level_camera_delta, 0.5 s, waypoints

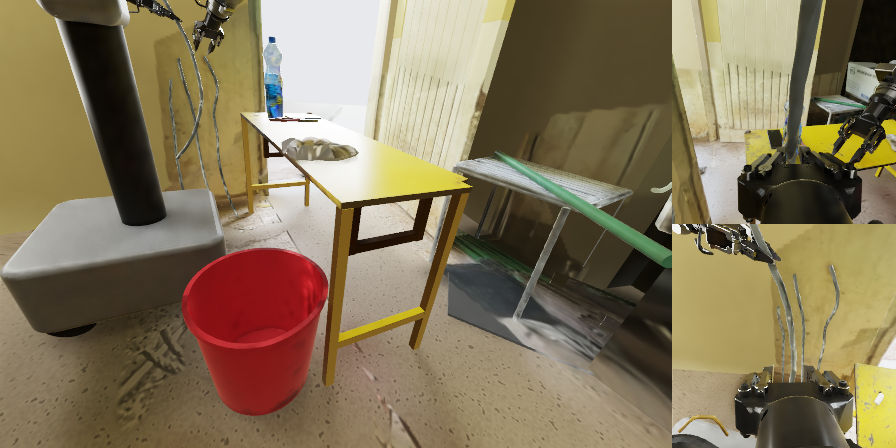R -496 -35 1201, -58 63 52, 72 10 69, 41. L -614 -139 1308, 92 36 14, 19 -9 -98, 17. Camera 199, 4 47 88, 100 -7 0

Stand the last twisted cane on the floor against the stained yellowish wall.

R522475482500500500501 L473547516503482506483
